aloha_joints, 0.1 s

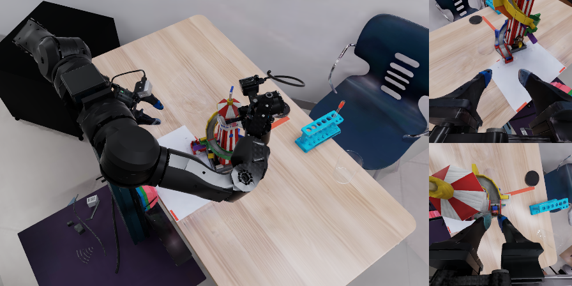R joints 66 35 -68 74 65 39 -60, 374 -69 229, 17 46 -87, 96 -28 4, 12. L joints 25 -71 38 111 -42 8 -11, 202 147 147, 66 -51 -55, -61 -79 0, 51. Camera -98 -572 1094, 33 47 -82, 83 -56 1
[0.432, -1.242, 0.666, 1.941, -0.735, 0.143, -0.198, 0.54, 1.160, 0.604, -1.191, 1.290, 1.138, 0.682, -1.054, 0.13]

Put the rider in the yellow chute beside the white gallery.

[0.432, -1.242, 0.666, 1.941, -0.735, 0.143, -0.198, 0.56, 1.154, 0.608, -1.191, 1.294, 1.120, 0.673, -1.044, 0.00]
